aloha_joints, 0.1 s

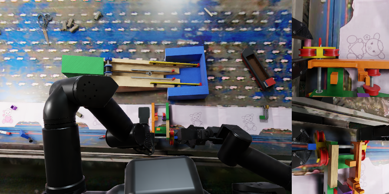R joints -4 -59 47 -136 0 44 43, 216 -91 22, -1 52 -86, 100 0 0, 12. L joints -112 4 -147 -137 -170 -29 28, 187 59 41, -8 0 -100, 2 -100 0, 38. Camera 153 -7 1102, 24 7 -97, 1 -100 -7
[-1.955, 0.071, -2.561, -2.399, -2.965, -0.509, 0.496, 0.37, -0.072, -1.035, 0.822, -2.374, 0.000, 0.763, 0.742, 0.11]

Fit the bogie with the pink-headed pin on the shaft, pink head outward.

[-1.948, 0.072, -2.553, -2.395, -2.966, -0.510, 0.499, 0.24, -0.072, -1.035, 0.822, -2.374, 0.000, 0.763, 0.742, 0.00]
